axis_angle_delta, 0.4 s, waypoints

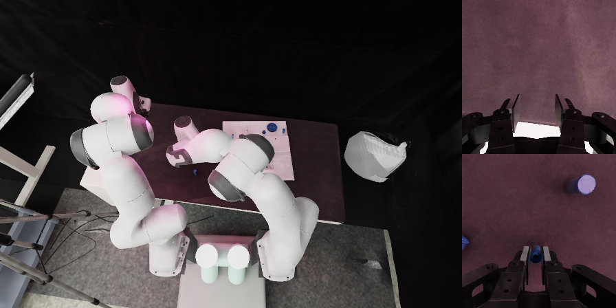R 421 187 48, 0 0 -100, -72 69 0, 11. L 568 462 121, 0 0 -100, -100 -5 0, 36. Camera -163 -20 1209, 47 0 -88, 3 -100 2

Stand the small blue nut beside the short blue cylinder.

right position: 0.1 0.0 -0.8; gripper: 0.0
left position: 0.0 0.0 0.0; gripper: 3.6
